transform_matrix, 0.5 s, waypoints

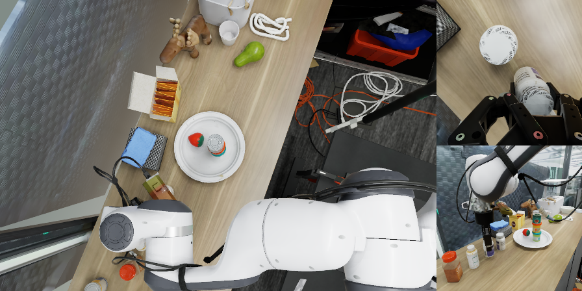R 650 227 61, -2 0 -100, -86 51 2, 49. Camera 502 80 1040, 6 -12 -99, -93 -38 -1
matrix: -0.513 -0.858 -0.016 0.650 -0.858 0.513 0.004 0.227 0.005 0.016 -1.000 0.061; gripper: 0.049

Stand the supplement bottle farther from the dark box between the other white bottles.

matrix: -0.499 -0.867 -0.004 0.655 -0.867 0.499 -0.002 0.227 0.003 0.002 -1.000 0.062; gripper: 0.009
